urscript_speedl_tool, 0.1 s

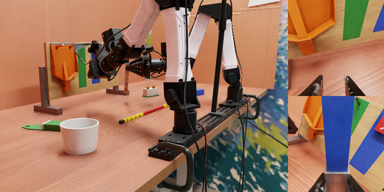R -65 109 1237, -100 5 0, -2 -40 92, 22. L -201 131 1125, -62 41 67, 74 2 67, 22. Camera 277, 0 19 98, 100 0 0

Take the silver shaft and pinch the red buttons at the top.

speedl(in_tool([-0.085, -0.009, -0.006, 0.13, 0.00, -0.68]), a=5) # right
rq_move(255) # right
speedl(in_tool([0.062, 0.124, -0.131, -0.78, -0.44, 0.23]), a=5) # left
rq_move(255) # left
